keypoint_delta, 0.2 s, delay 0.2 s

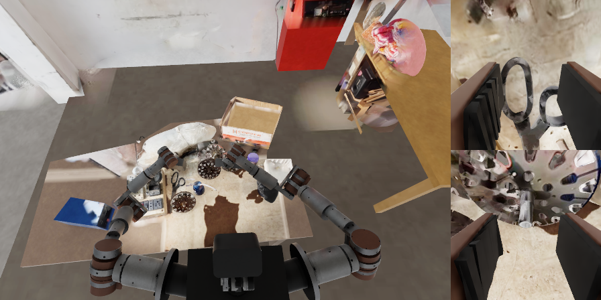R -3 1201 566, 2 91 40, 99 2 -10, 34. L -324 1259 566, 1 99 11, 99 1 -16, 32. Camera 1336, -2 88 48, 100 2 0

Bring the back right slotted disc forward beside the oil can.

R497541515509501501500500500 L499501501503501498494500500
